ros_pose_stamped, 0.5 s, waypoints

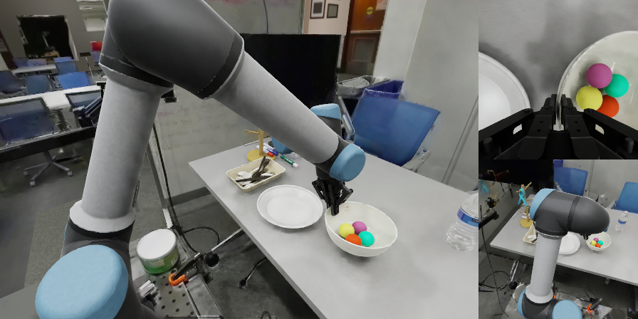R 601 -2 88, -1 -26 -97, -1 -97 26, 6. Camera 94 -324 575, 45 75 -49, 84 -54 -5
pose: {position: {x: 0.6005, y: -0.0018, z: 0.0879}, orientation: {x: 0.991, y: -0.005, z: -0.006, w: 0.130}}
gripper: {position: 0.0055}

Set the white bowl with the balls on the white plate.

pose: {position: {x: 0.5722, y: 0.1898, z: 0.1068}, orientation: {x: 0.991, y: -0.002, z: 0.000, w: 0.131}}
gripper: {position: 0.0002}
